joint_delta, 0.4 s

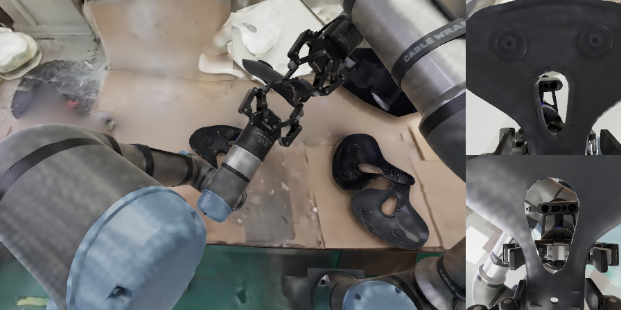R joints -79 -111 -72 -148 141 -15, 423 -144 373, -68 66 -30, -42 -70 -58, 61. L joints -122 -118 -127 80 89 -145, 435 -133 349, 81 -53 26, 32 77 56, 86. Camera 72 -33 753, 45 4 -89, 3 -100 -3

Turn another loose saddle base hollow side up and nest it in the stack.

R500500500500500500460 L501500502498499499460
